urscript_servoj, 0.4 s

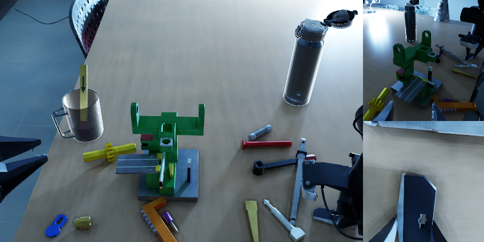R joints -6 112 80 -56 -9 -83, 366 -316 13, 1 14 -99, 97 -22 -2, 29. L joints 7 73 35 21 64 20, 326 193 197, 54 -83 -12, -84 -54 -4, 34. Camera -58 -41 600, 75 3 -65, 5 -100 0
servoj([-0.1086, 1.9616, 1.3955, -0.9689, -0.1527, -1.4413]) # right
rq_move(167) # right
servoj([0.1299, 1.2793, 0.6042, 0.3746, 1.1227, 0.3435]) # left
rq_move(152) # left

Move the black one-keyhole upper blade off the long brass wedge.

servoj([-0.1088, 1.9526, 1.3893, -0.9617, -0.1564, -1.4415]) # right
rq_move(132) # right
